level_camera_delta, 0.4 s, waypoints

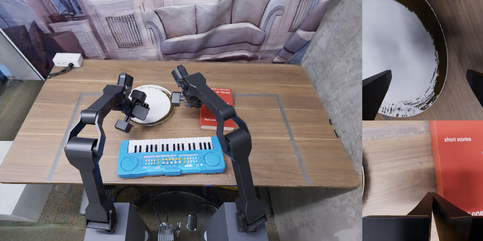R 84 734 589, 21 90 38, 97 -15 -17, 0. L -182 767 543, 15 95 27, -37 31 -88, 86. Camera 822, 2 83 56, 100 -3 0

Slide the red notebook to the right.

R508509523500503499501 L500499500500500500499
